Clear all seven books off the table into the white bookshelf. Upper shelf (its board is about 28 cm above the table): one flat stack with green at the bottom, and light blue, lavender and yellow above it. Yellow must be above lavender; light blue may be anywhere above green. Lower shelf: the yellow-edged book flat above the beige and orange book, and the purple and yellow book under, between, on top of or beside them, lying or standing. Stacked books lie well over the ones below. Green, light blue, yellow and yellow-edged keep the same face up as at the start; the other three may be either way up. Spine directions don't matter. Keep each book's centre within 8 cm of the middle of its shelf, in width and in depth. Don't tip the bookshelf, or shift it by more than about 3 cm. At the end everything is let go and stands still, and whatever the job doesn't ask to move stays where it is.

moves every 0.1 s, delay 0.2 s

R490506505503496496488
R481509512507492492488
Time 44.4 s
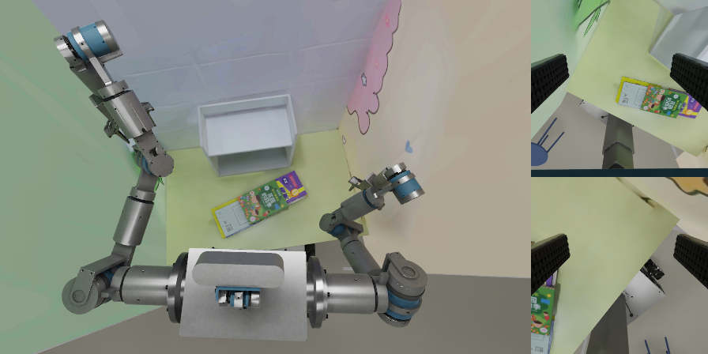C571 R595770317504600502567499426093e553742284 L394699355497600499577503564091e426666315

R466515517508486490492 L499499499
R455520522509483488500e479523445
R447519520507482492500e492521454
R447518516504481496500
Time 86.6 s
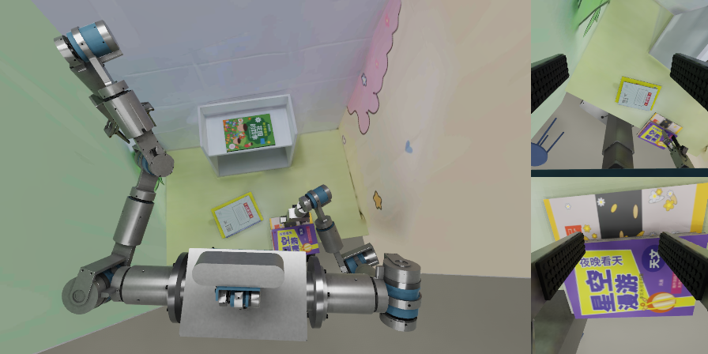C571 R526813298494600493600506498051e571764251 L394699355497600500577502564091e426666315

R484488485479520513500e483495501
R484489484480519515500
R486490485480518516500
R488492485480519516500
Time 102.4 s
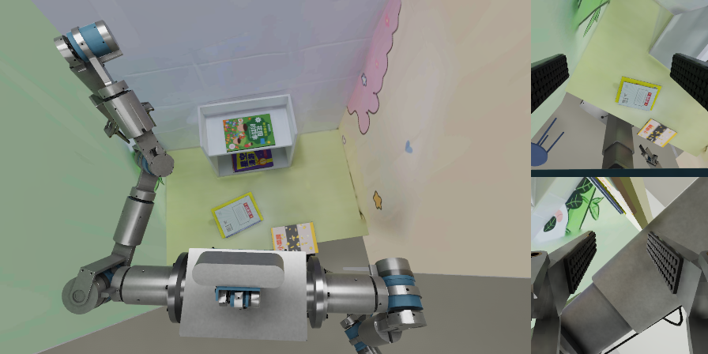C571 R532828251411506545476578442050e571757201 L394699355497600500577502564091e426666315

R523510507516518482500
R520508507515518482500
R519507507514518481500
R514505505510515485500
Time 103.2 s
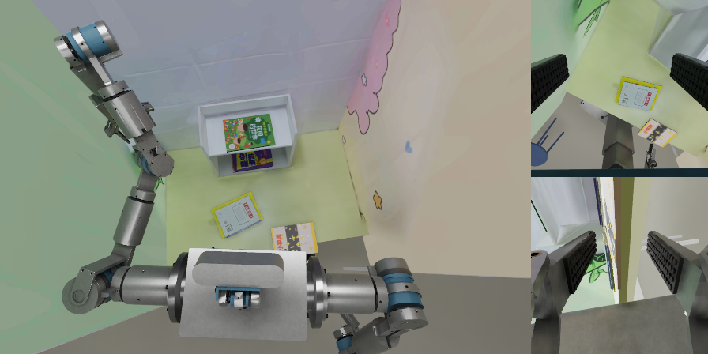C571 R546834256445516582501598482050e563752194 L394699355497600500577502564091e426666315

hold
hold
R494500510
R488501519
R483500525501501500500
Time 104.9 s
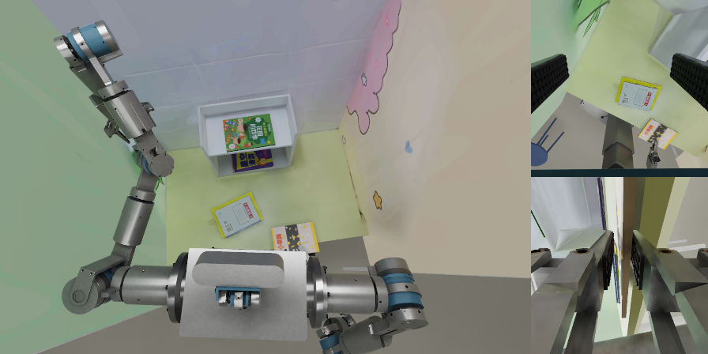C571 R538829271446516583502599483007e549748196 L394699355497600500577502564091e426666315

R500500499500500501494
R500500500499500500494
R500491500498500500494
R500482500497500500494
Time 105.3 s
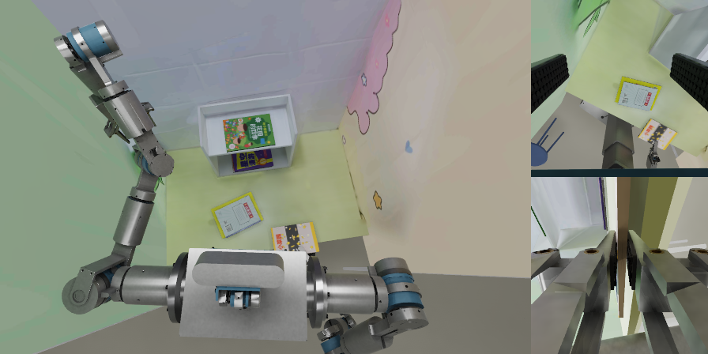C571 R538829271446516583502598482008e547746194 L394699355497600500577502564091e426666315

R499481500497500499494
R499481500497500499494e488481482
R499489499e497487485
R499497498
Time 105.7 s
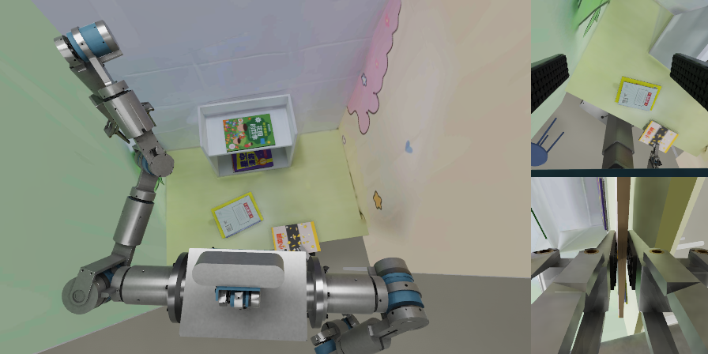C571 R538822272447521582502597477008e543742192 L394699355497600500577502564091e426666315

hold
hold
R493497513499495499494 L500515500500493500489
R487494525498490498494 L501530499500487500489
R480490540497485496494 L504544497502483501492
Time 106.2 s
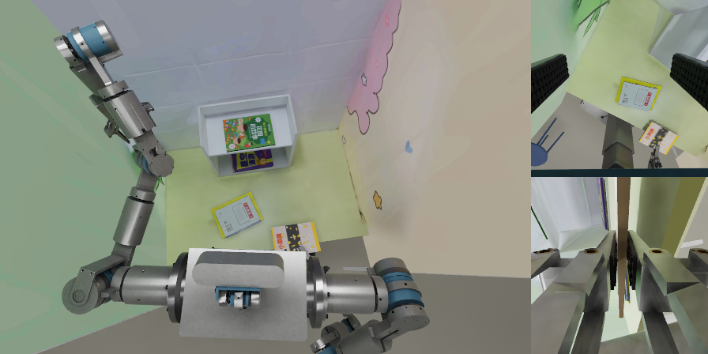C571 R537821273444522580503597475008e542740189 L394701355498600500574502567089e428669315

R474489550496482496494e515513504 L506553495504479502500
R472487555497484496494e521519509 L510559491506479503500
R471488555498486496494 L513561489507480504500e516577481
R470488557499490497494 L516560486507482505500
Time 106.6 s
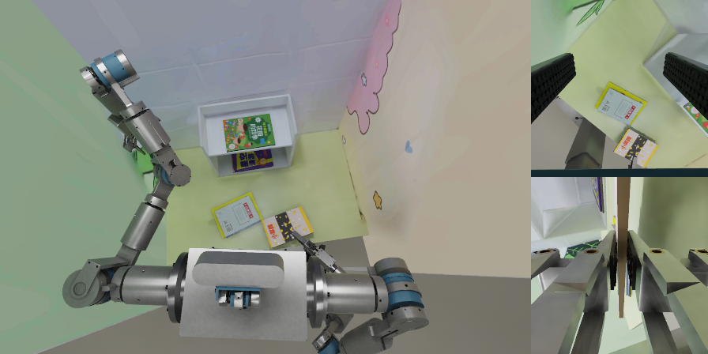C571 R527817293428530563513594470008e545745194 L397722353495600505550498587081e435690310

R470489557500492498494 L516559483508484506500
R470490558501496499494e512519532 L517559479508485505500e500578458
R470491559e510515530 L517558477507486505500
R470494557501502501494 L516557475506487504500
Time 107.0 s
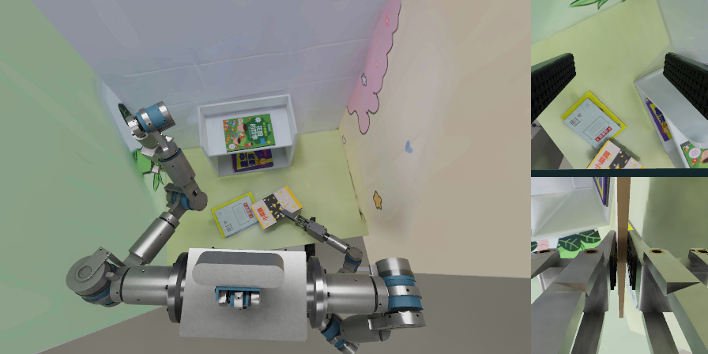C571 R515812319423533554519594471008e548753207 L404747346485598516524488596081e439722296

R470494558502505501494 L517556472505488503500e497553440
R469495558503509502494 L517555470503489502500e495544438
R469496558503511503494e486498523 L516554469502489501500
R469499557502509504494e494501528 L516553467501489498500
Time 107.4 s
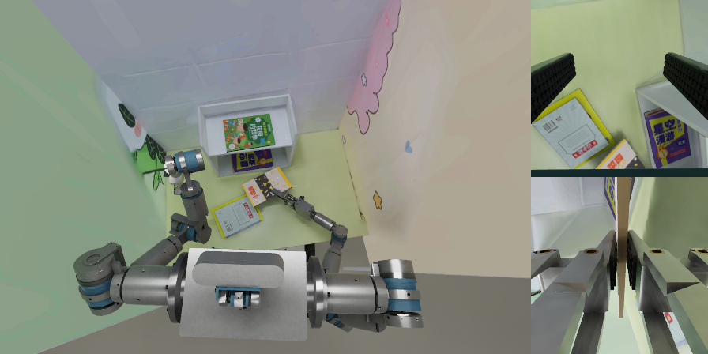C571 R504811344427531561516595471008e547756221 L411771334477595520503480598081e438745272

R472501557502508503494 L517552465500490497500e492521442
R475506549502510502494 L517551465498489495500e488517449
R476509541502512501494 L516551464497490493500
R480513532500512501494e491495517 L520549463495489489500
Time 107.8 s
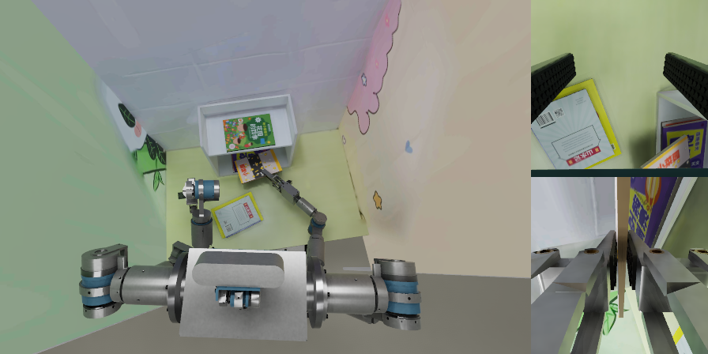C571 R492812368435525572508596474008e542755233 L418793320478596516484480597081e436754247

R483512525500512501494e499499514 L522547462493488486500e493503468
R490513518500507501494 L524544466492489486500e491504478
R496515512 L523542471491490486500
R500505508500500500514 L514535483495494492500
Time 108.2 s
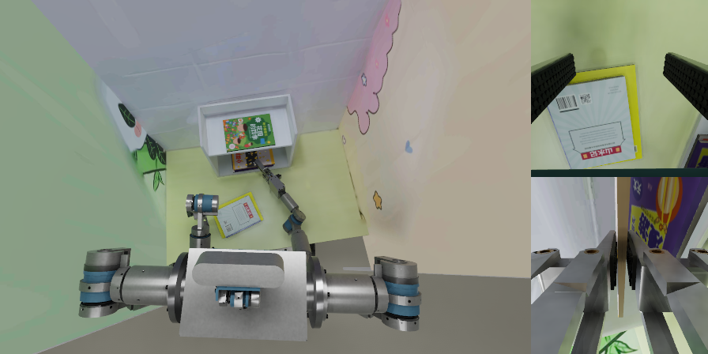C571 R484819378446525581503596473008e538753240 L426813305494600505465494593081e434756233

R500497504500500501511 L505529493499497498500
R500497501500500500508e506504498 L502515497
Re506504497 L500503499
hold
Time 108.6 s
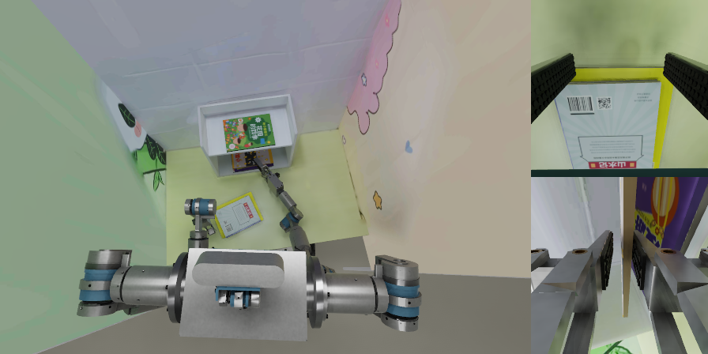C571 R484819381447524581503596473017e539753244 L430825300502600499458501591081e433755227

hold
hold
L499511501
L499522502
L499521501
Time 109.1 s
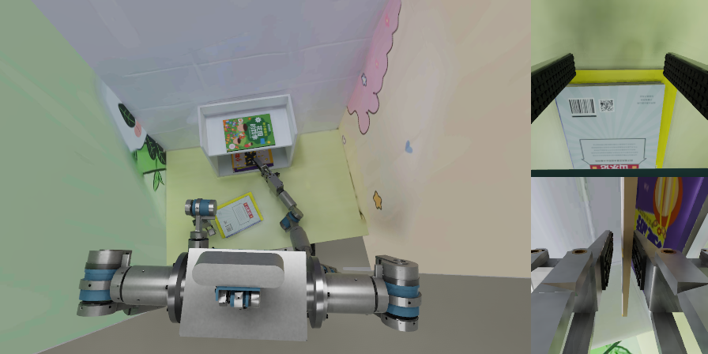C571 R484819381447524581503596473017e541754244 L430827301502600500459501591081e432756227

L499518500
Re508505499 L499514500
Re510506499 L499511500
L507506504500501501500
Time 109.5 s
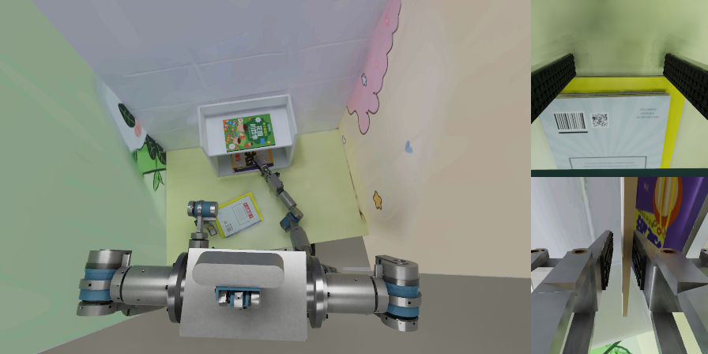C571 R484819381447524581503596473017e541754244 L430835301502600500459501591081e431756226

L515501507500503501500
R499502500493500499509 L519499509500504500500
R499504500486500498509 L520500510500505500500
R500504499486499495513e533516499 L522500511500505500500
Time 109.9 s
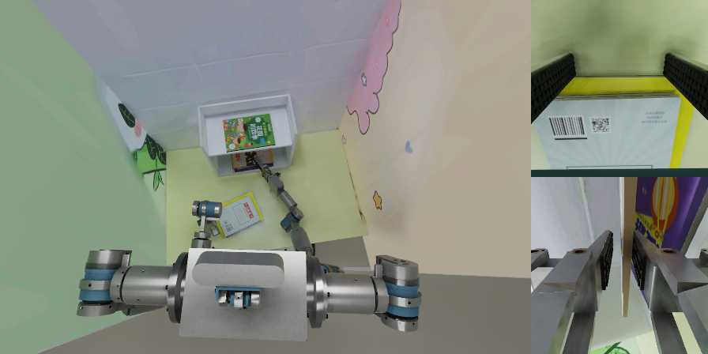C571 R484820381447528580501594467020e544756243 L434837302500600499461501592081e432756227

R500504497485498494509e520509505 L521500510500504500500
R502503487491498495505e512506494 L521499510500504500500
R506503479496500496500 L521499511500505500500
R503501475 L522499511500505500500
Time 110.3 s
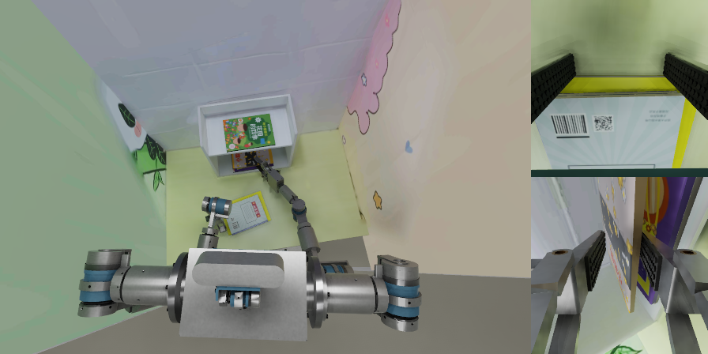C571 R485820380448544573504587450032e550759240 L443837306500600499467501594081e434755232

R499498474 L521500510500504500500
R500487475502494494500e514505481 L521500511501504499500
R500478476503488488500e516506487 L522499511501505499500
R501484478504483481540 L522499510500505500500
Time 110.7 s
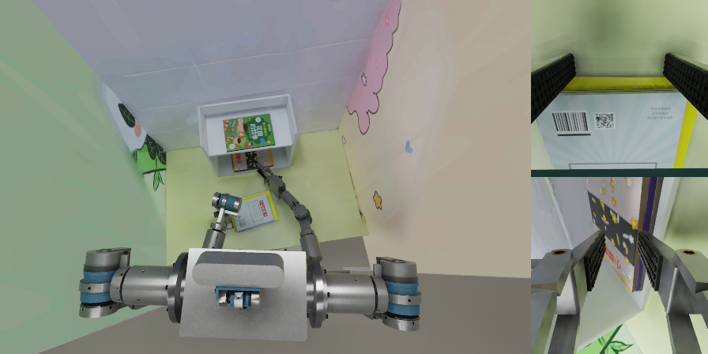C571 R487820369448548571510586449032e551760232 L452837310500600499474501596081e437754237

R499493477503480477540 L521499510500504500500
R499497479501478477535 L521499511500504500500
R498499481499477478516e520506535 L521500511500505500500
R498500481497477478507e519504544 L519500510500505500500
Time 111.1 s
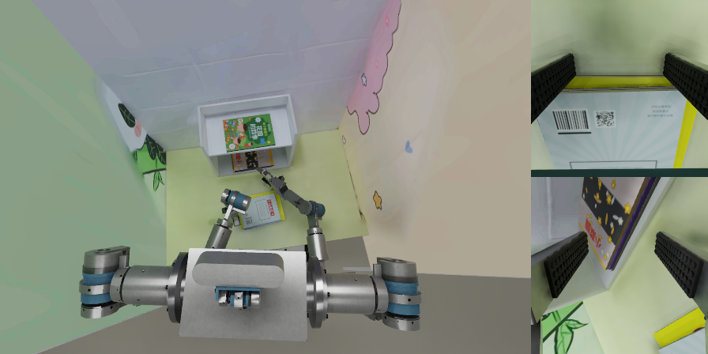C571 R490817361449564557550576459074e555761235 L462837314500600499480501598081e438754243

R500501482496477477500 L517499509500504500500
R498501483495477477500 L502495504
R499502484495477477500 L488492499
R500504485495478477500 L479479497
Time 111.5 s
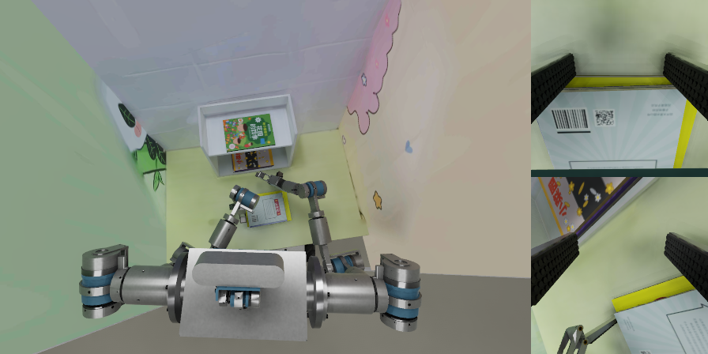C571 R493818354461585535584549476080e558760253 L468836317501600499486501599081e438754247

R500506486495478476500 L473468496e504498492
R500508489494479478500e488474546 L464466500e505497497
R501510491494482480500e486471543 L456467504
R499517497496487486500 L453468507
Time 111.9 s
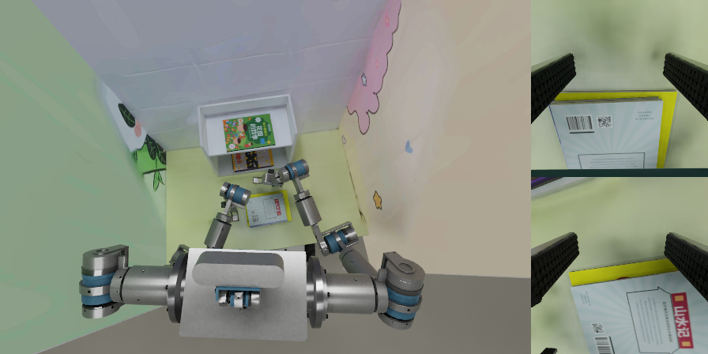C571 R495821348485598516599515501080e553752272 L457824317501600499487501599081e436754248

R497523501498491492500 L452470508
R498515500499495497500 L451471509e495498519
R499505500 L451471510e497495523
R499503500 L453471509
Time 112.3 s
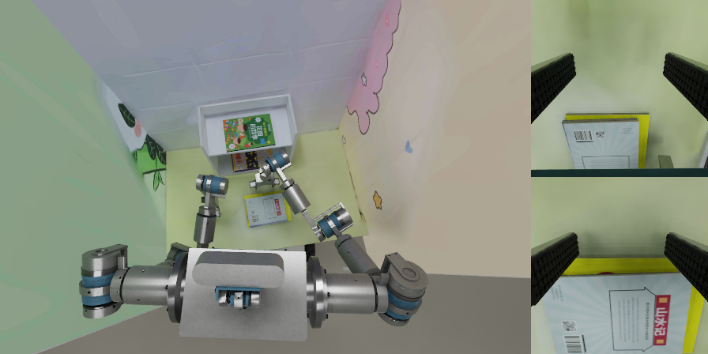C571 R495828347498600509599501514080e548744281 L435811321500600499487501599081e433755254

R499503500e509500507 L454472509
R499503500e510500508 L464479507
R501503500 L475485506e500493516
R500502499 L488492503e507493507
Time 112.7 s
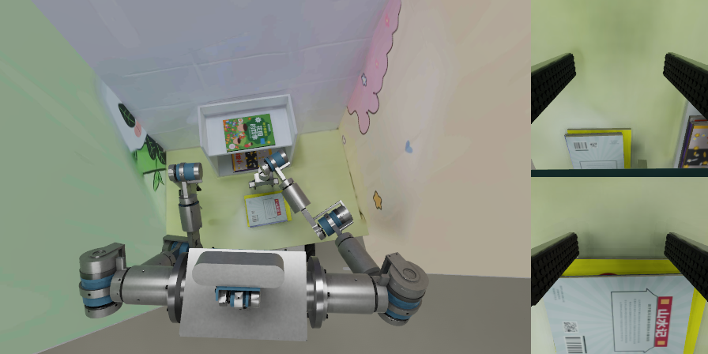C571 R494827348498599510599501515080e549743283 L416800325501600499486501599081e429754264

R500502499 L497498500
hold
hold
hold
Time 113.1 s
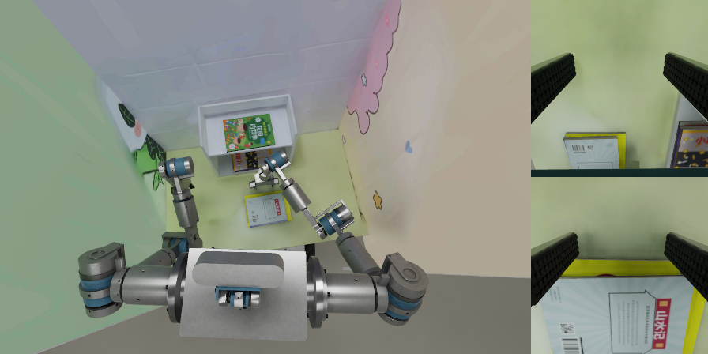C571 R494828348498600509599501515080e550744283 L413798326500600499486501599081e429752268

hold
hold
R498509499
R496519498501500499500
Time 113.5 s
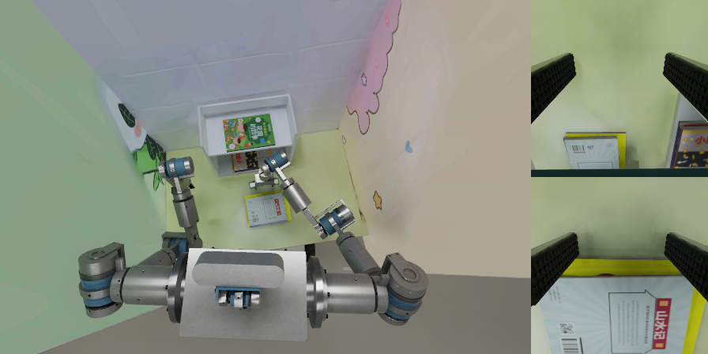C571 R495828347498600509599501515080e550744283 L413798326500600499486501599081e429752268

R497517499
R498513499
R499511499
R500509500
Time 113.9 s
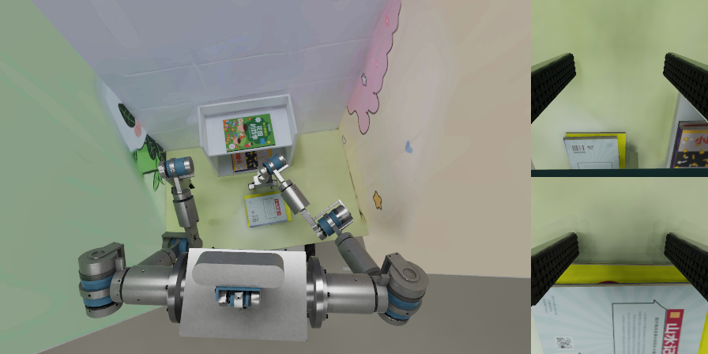C571 R493835348498599510599500515080e549744282 L413798326500600499486501599081e429752268

R503505491498500500500e506501503
R506502482496500499500e509504501
R508501479495500499500
R508500477494501499500
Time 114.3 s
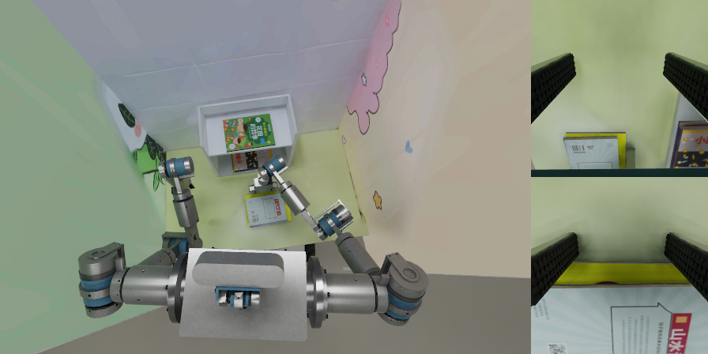C571 R494837344499600508599500514080e550745282 L413798326500600499486501599081e429752268

R508501477495501499500
R507501477497500499500
R508501476
R508501476
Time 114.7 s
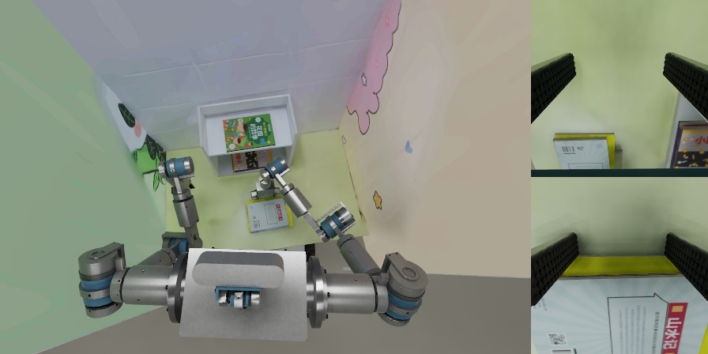C571 R497837334500600501599500514080e553748279 L413798326500600499486501599081e429752268

R508501477
R508501477e516511490
R508501477e516511490
R509501477
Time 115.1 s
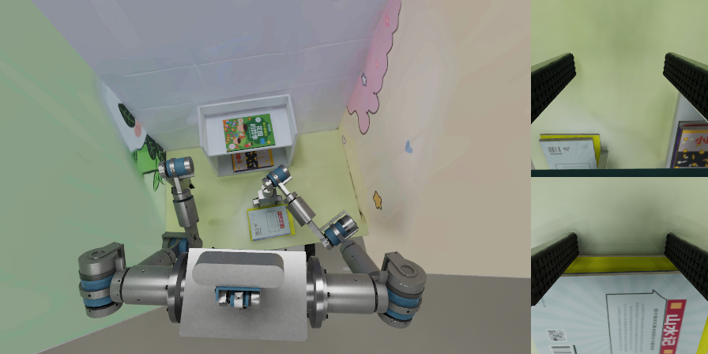C571 R500837324500600501599500514080e558754273 L413798326500600499486501599081e429752268

R508501478
R507501479
R504501488
R502501496
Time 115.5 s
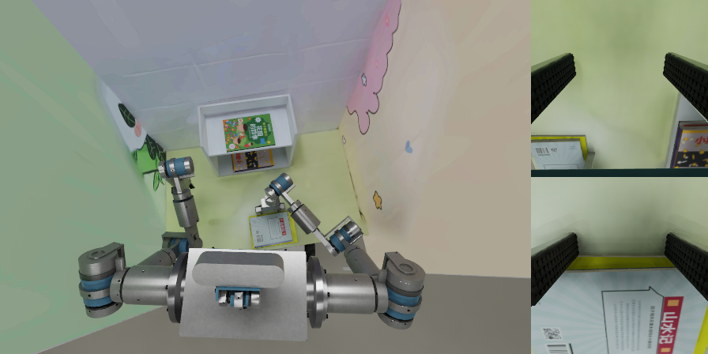C571 R503837315500600501599500514080e562757268 L413798326500600499486501599081e429752268

hold
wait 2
R500496502499498500500
R499491503499497500500
R501494494
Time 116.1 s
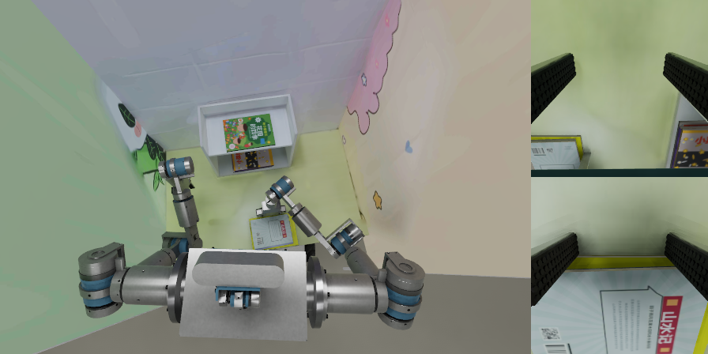C571 R503837314500600500599500515080e564758266 L413798326500600499486501599081e429752268

R503499484
R504501479500501500500
R505500479
R505500478
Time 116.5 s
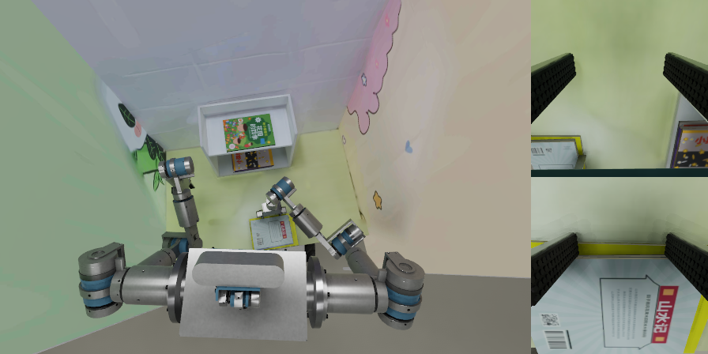C571 R504835309500600500599500516080e565759264 L413798326500600499486501599081e429752268

R505501478500501500500
R505501479
R504500481500501500500
R502495494
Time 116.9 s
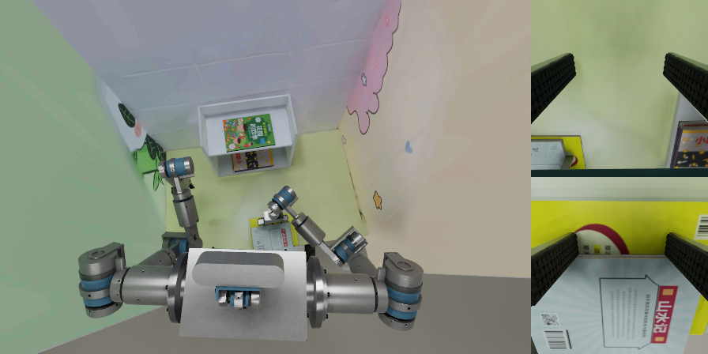C571 R505835300500600500599500514080e567762259 L413798326500600499486501599081e429752268

R499490507
R499471504501501502500
R501453496501502504500
R498466489504509513470
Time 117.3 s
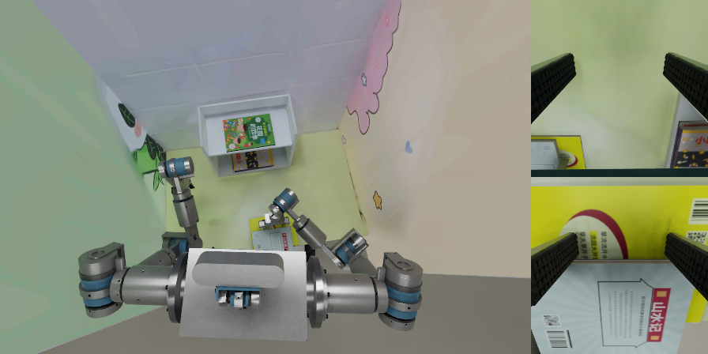C571 R506829299499600501599501513080e570763255 L413798326500600499486501599081e429752268

R493484485507515523470
R495491481507516525481
R496492480507516525500
R496493478507516525500e553487404
